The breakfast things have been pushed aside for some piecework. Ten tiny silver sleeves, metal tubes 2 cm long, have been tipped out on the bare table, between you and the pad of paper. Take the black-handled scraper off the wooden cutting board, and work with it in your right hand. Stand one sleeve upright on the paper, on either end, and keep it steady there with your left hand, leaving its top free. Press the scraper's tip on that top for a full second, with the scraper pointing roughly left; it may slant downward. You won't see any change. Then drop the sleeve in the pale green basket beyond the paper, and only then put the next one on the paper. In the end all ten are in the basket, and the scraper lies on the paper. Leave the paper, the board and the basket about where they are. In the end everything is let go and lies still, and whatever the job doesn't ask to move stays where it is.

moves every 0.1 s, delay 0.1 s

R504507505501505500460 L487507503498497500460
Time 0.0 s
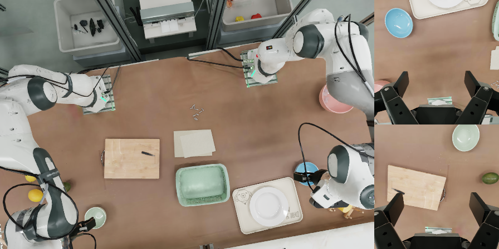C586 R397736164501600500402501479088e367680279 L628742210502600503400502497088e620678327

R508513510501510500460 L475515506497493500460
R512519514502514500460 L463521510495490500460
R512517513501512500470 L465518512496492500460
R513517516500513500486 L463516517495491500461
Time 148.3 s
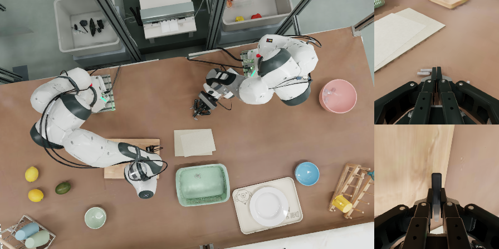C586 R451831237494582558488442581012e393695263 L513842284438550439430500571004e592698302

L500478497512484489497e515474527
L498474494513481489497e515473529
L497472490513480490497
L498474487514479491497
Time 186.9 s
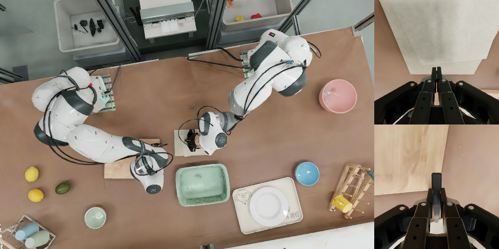C586 R461830241491584554486445583013e397696265 L500835246455589500503501400004e584697308

R546514505504503500490 L496505499
R542514504504503500490 L498501501
R539514504505503500490 L500499501
R531512504505502500490 L502499501
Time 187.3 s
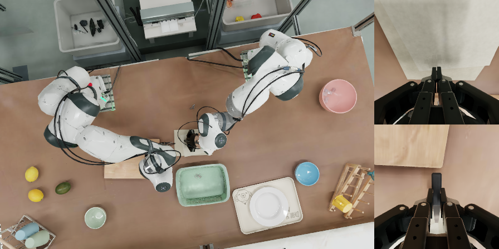C586 R470832242492584553486446583013e401700264 L499839246454589500504502400004e583699305

R523509503505502500490 L503500502
R517507502505502500490 L504501503
R513505502504503500490 L504502504
R512505502504503500490 L504501505
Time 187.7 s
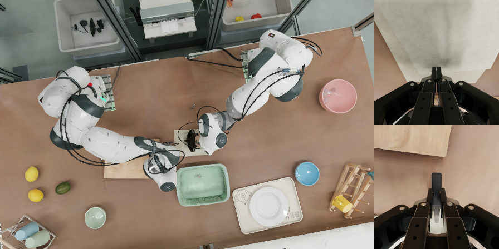C586 R473834242491584554486445583013e404703262 L500841246454589500504502400004e583700304

R511505503504503500490 L505500505
R510505502504502499490 L505499505
R508505501 L505498505
R505503500 L506498505
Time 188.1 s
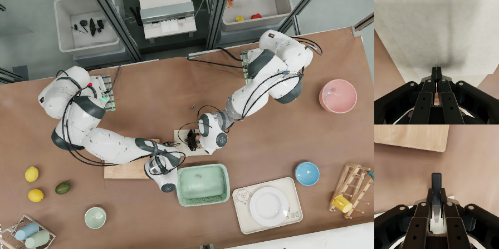C586 R475835242493582557488443581013e404704261 L500842247454589500504502400004e583701303

R503501500 L506498506
L507499506
R499497501 L507501507
R499497501 L508502508
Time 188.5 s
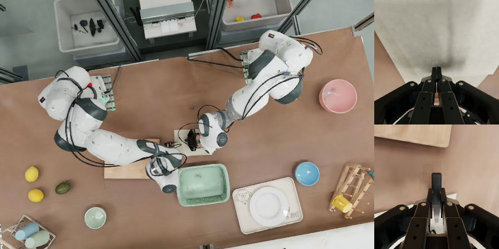C586 R476835242493582557488442581013e405706260 L500842247453588499504501400004e584701303

R498498501 L508503508
R498498501 L508503508
R498498501 L508503508
R498498501 L508503508
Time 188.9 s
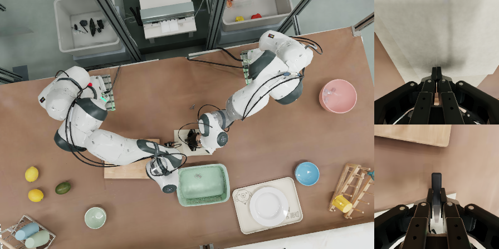C586 R476835242493582557488442581013e405706260 L500842247453588499504501400004e584701302

R498498501 L508503508
R498498501 L508503508
R498498501 L508503507
R497499501 L507503507
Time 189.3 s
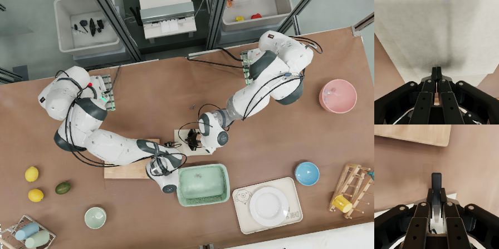C586 R476835242493582557488442581013e405706261 L501842247452588498503500400004e585701302

R497499501 L507503506
R497500502 L506503506
R497500501 L506503506
L506503506
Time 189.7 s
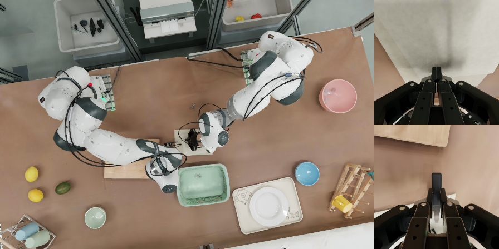C586 R476835243493582557487442581013e405705261 L501842247452588498503500400004e585701302

L506503506
L506503506
L506503506
L506503506
L506503505
L506503506
L506503506
L506503505
L506503505
L506503505
L506502505
L506502505
L506503505
L506503505
R509500502 L507504506
R517499503 L508505507
R525499505 L508505507
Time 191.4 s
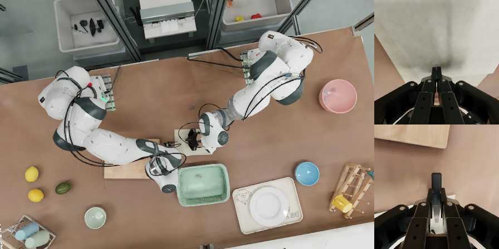C586 R476834243494582557488442581013e405705261 L501842247452588498503499400004e585701302

R531498506 L507505507
R527500504 L507505507
R526503504 L507505506
R524505503501501503490 L507505506
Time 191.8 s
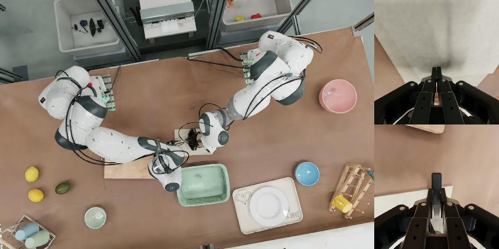C586 R482832244494583556485444581013e406706262 L501842247452588498503499400004e585701302

R522506502501502503490 L507505506
R520506502501501503490 L507505506
R516507502502501503490 L507505506
R512508502502501503490 L507505506
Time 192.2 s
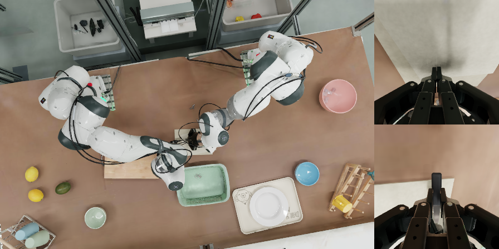C586 R486833245495583556485444582013e408707262 L501843247452588498503499400004e585701302

R508510502502501504490 L507505506
R507510502502501504490 L507505506
R506510502502501503490 L507505506
R506510502501501503490 L507505506
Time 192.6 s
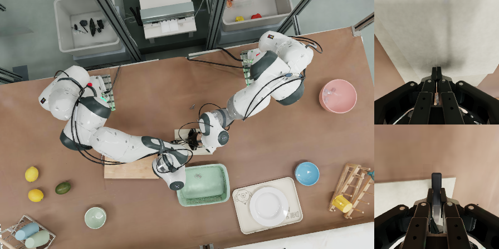C586 R486834245494583556485444581013e409708262 L501843247452588498503499400004e585701302

R506509501501501503490 L507505506
R507507501501501503490 L507505506
R507506500501501503490 L507505506
R508506500501501503490 L507505506
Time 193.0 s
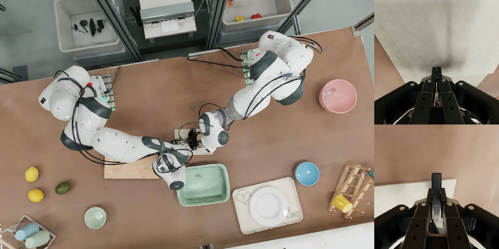C586 R485835245494582557485443581013e409709261 L501843247452588498503499400004e585701302

R508506500 L507505506
R508506500 L507505506
R507505500 L507505506
R505503500 L507505506
R502501499 L507505506
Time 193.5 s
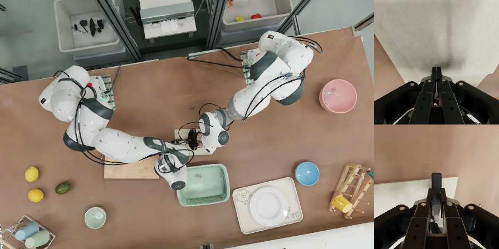C586 R487837246493581558488442581013e410711261 L501843247452588498503499400004e585701302

R499499498 L507505506
R497498498 L507505506
R497498498 L507505506
R497498498 L507505506
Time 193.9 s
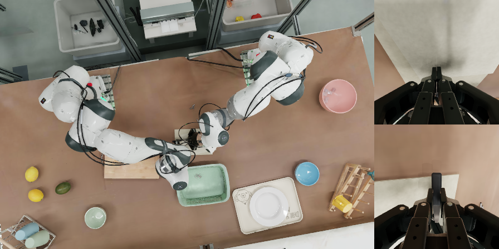C586 R488837246493581558488442580013e411712260 L501843247452588498503499400004e585701302

R496499499 L507505506
R496499500 L507505506
R497499500 L507505506
R498498500 L507505506
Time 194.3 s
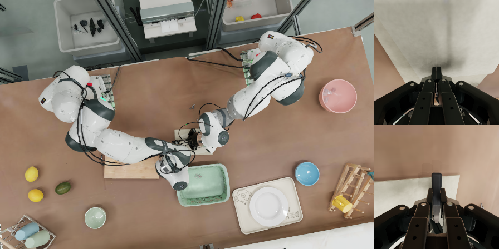C586 R488837245492581558488442581013e411712260 L501843247452588498503499400004e585701302

R498498501 L507505506
R498498501 L507505506
R498498501 L507505506
R498498501 L507505506
R498499501 L507505506
R498499501 L507505506
R498500502 L507505506
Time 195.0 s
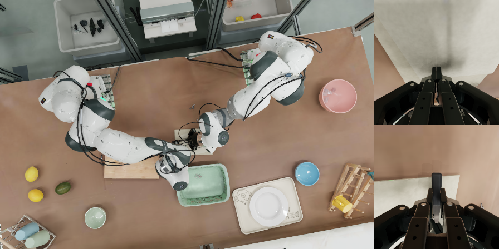C586 R488837245492582557488442581013e411712260 L501843247452588498503499400004e585701302

R498500501 L507505506
R499502501 L507505506
R501503501 L507505506
R503505500 L507505506
R505506500 L507505506
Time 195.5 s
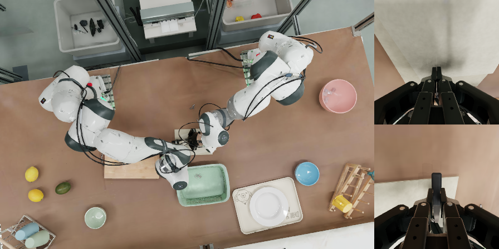C586 R487837246492581557488442580013e411712260 L501843247452588498503499400004e585701302

R505506500 L507505506
R505506499 L507505506
R503507498 L507505506
R502507498 L507505506
R502507498 L507505506
R502507498 L507505506
R503506497 L507505506
R503506497 L507505506
R503506497 L507505506
R503506497 L507505506
R503505497 L507505506
R502504498 L507505506
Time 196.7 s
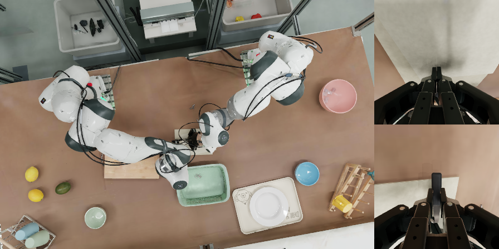C586 R487838246492581557488442581013e411712260 L501843247452588498503499400004e585701302

R502503498 L507505506
R502503498 L507505506
R502503498 L507505506
R502503498 L507505506
R502503498 L507505506
R502503498 L507505506
R502503498 L507505506
R502503498 L507505506
R502503498 L507505506
R502502498 L507505506
R498495497 L506502506
R493487496 L506499506
R478484494 L508487505501502496497
R464481491 L511474504501503494497
R462482493 L511472504501503494497
R455481496 L512463492501503493497
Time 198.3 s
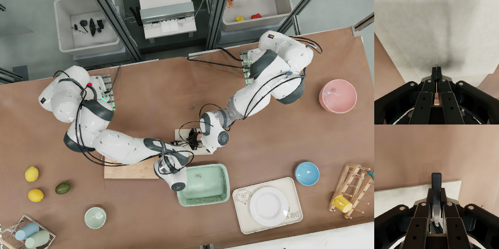C586 R483837242493581558489442581013e409710260 L504842248455589500500500400004e585699304

R452481501 L511455481500503493497
R451482503 L511453474500503492497
R450482504 L510453466500503492497
R449482504 L508455461500503492497
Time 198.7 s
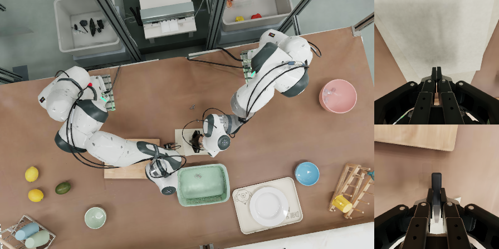C586 R472837240493581558489442581013e404706260 L509834243462593502496500400004e586696308

R449482503 L507458456499503491497
R460483505 L503467465499502493497
R460483505 L503469465499502493497
R458483505499498500490 L504469463499503492497
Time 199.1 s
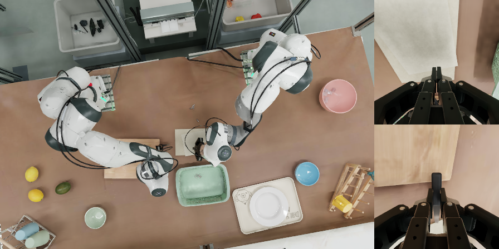C586 R461836238493581558489442581013e400701261 L513827233468595503492500400004e587694309

R454483504 L506467457499503490497
R462483505 L503471462499502492497
R461483504 L502475458498501492497
R459483504 L503478454498502491497
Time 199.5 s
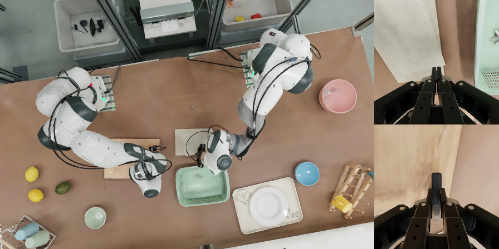C586 R452835237492581557489442581013e396698262 L516821225473596504487501401004e587695308

R454483503 L505479448498502489497
R462484505 L503481456498501490497
R473484507 L502485452497501490497
R484485509 L502488450497502489497
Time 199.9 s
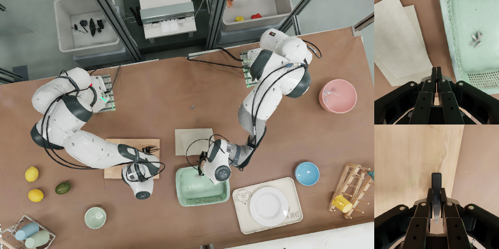C586 R443834235492581557489442581013e393696262 L518818214479598504484501401004e586700303

R490486510 L504489444497502488497
R492487510 L502489453497501490497
R493487509 L502496451496501490497
R495489506 L503503451496501489497
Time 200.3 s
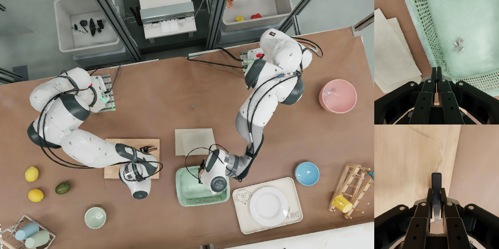C586 R441833236492581557488442581013e392694264 L520819205485599504480501402004e583706299

R498492504 L504505453496501489497
R500496501 L504514456496502488497
L503522460495502488497
R501503499 L501517468495501489497
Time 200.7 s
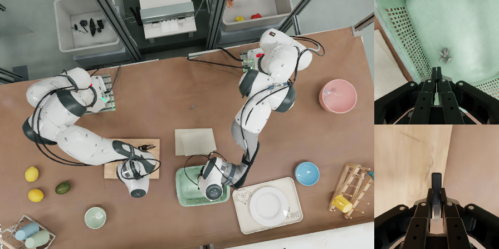C586 R440830238492582556487443581013e390691266 L521827195493600504476502403004e580717292

R501504498 L499505475496500492497
R501504498 L499492481496499493497
R502504498 L499468491495501490514
R502504499 L500451500494503486512
